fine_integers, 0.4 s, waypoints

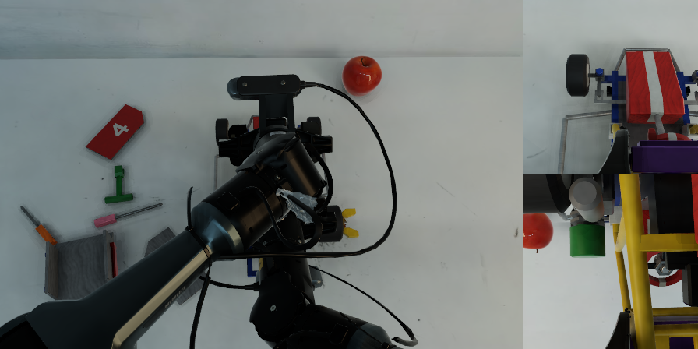R 397 2 158, 92 4 -38, -4 100 0, 75. L 472 4 187, 71 2 -70, 4 -100 1, 68. Camera 97 23 684, 53 0 -85, -1 -100 0
39750,169,15789,-423,19618,268,7459,47227,436,18714,-28869,-617,-12113,6776

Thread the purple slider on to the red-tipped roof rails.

39855,153,15777,-375,19552,339,3344,46754,420,18723,-28923,-490,-11831,2729
